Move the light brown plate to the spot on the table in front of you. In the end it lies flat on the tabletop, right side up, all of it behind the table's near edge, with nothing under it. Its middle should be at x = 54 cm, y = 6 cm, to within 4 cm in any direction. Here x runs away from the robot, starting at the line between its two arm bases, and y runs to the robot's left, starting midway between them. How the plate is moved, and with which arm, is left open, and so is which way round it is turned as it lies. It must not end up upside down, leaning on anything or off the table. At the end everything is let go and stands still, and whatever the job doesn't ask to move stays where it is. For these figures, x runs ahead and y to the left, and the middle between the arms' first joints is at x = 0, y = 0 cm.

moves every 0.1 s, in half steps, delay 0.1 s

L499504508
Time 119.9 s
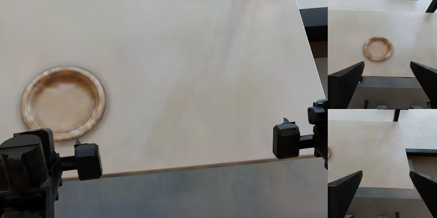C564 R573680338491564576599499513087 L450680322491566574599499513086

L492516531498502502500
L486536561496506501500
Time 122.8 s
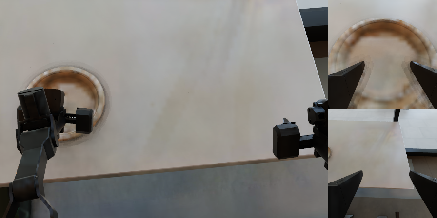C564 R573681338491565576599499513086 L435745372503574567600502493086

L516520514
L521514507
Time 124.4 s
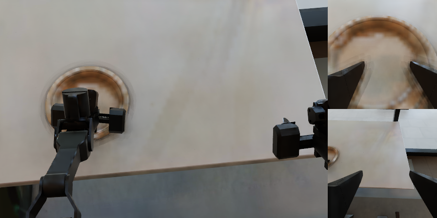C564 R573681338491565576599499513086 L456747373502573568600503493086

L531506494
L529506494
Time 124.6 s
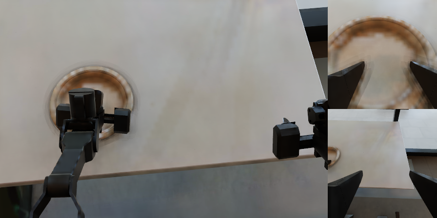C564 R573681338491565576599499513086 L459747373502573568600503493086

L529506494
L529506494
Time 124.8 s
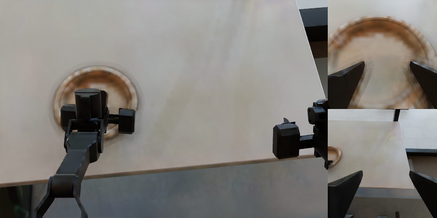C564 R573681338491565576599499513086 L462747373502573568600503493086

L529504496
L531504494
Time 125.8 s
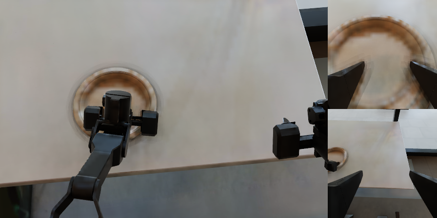C564 R573681338491565576599499513086 L476747372502573568600504493086

L531504496
L529504496
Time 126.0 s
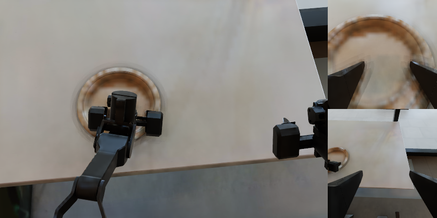C564 R573681338491565576599499513086 L479747371502573568600504493086

L531506494
L531506494
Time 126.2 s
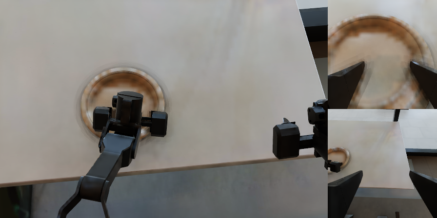C564 R573681338491565576599499513086 L482747371502573568600504493086

L529506496
L529504496
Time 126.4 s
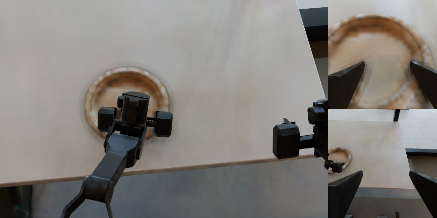C564 R573681338491565576599499513086 L485747371502573568600504493086

L529504494
L529504496
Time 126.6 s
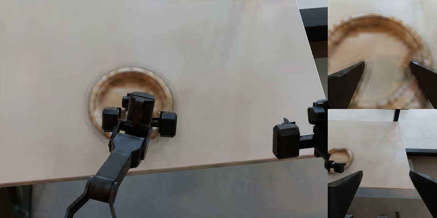C564 R573681338491565576599499513086 L488747371502573568600504493086

L531506496
L531506496
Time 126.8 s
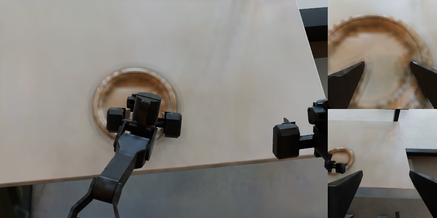C564 R573681338491565576599499513086 L491747370502573568600504493086

L529506494
L525508495
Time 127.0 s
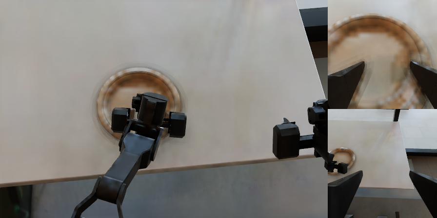C564 R573681338491565576599499513086 L494747370501573569600504493086

L525508495
L521508495
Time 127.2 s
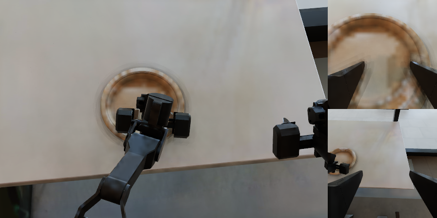C564 R573681338491565576599499513086 L496747370501573569600504494086

L513500496
L509490495
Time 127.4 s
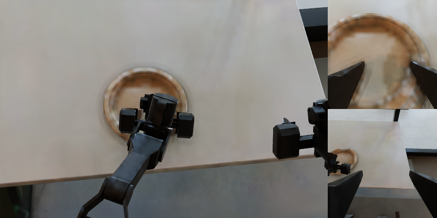C564 R573681338491565576599499513086 L498747370501573569600504494086

L504482497
L496476498
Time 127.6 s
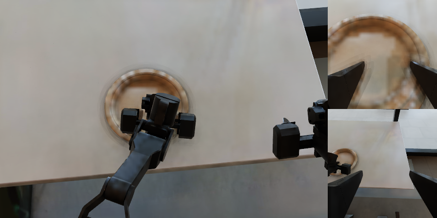C564 R573681338491565576599499513086 L499746369501574567600505493086

L492470501
L492470501
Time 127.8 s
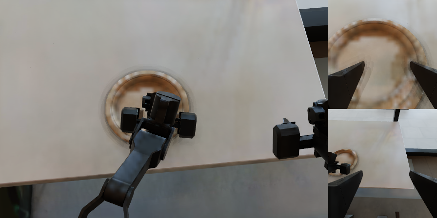C564 R573681338491565576599499513086 L499744369501574567600505493086

L496474501
L498484502
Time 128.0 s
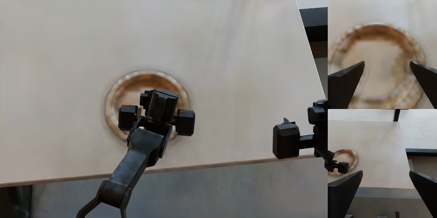C564 R573681338491565576599499513086 L498741369501574567600505494086

L500494500
hold
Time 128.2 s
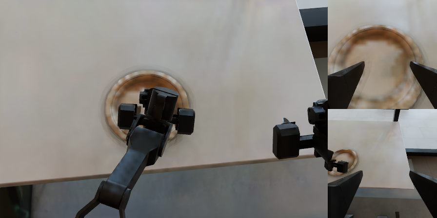C564 R573681338491565576599499513086 L498740369501574567600505494086

hold
L499490496
L493462479
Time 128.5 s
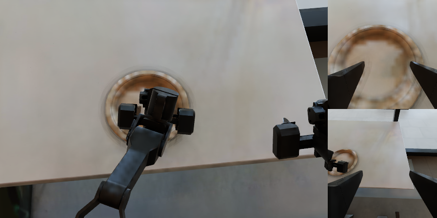C564 R573681338491565576599499513086 L498739369501574567600505493086

L488430456
L482406437
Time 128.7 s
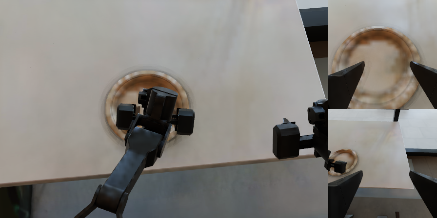C564 R573681338491565576599499513086 L497735367501574567600505493086

L476400422
L473406414
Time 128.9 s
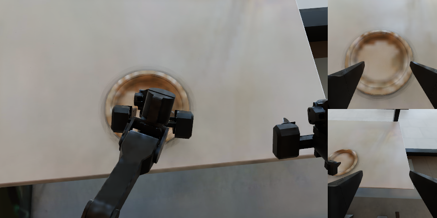C564 R573681338491565576599499513086 L495725360501574567600505493086

L473422414
L477442428
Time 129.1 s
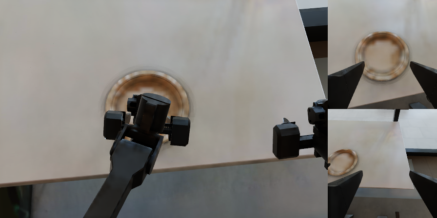C564 R573681338491565576599499513086 L493715352501574568600505493086

L486466454
L494486481
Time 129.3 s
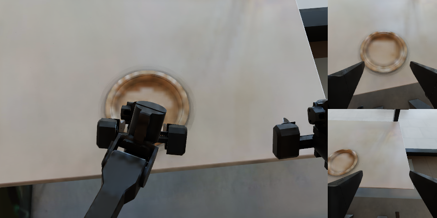C564 R573681338491565576599499513086 L491710345502574568600505493086

L499496496
hold
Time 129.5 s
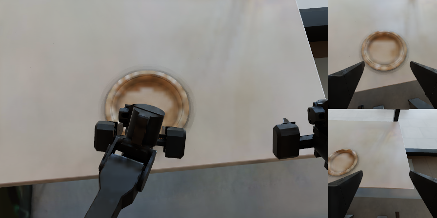C564 R573681338491565576599499513086 L490708344501574568600505493086

hold
hold
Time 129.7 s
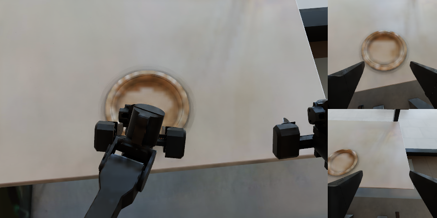C564 R573681338491565576599499513086 L490709344501574568600505493086

hold
hold
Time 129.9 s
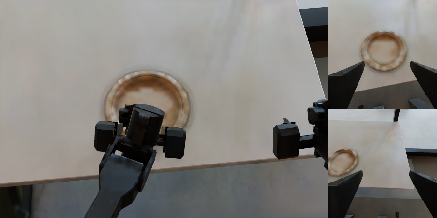C564 R573681338491565576599499513086 L490709344501574568600505493086

hold
hold
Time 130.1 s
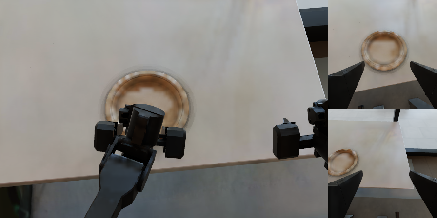C564 R573681338491565576599499513086 L490709344501574568600505493086

hold
hold
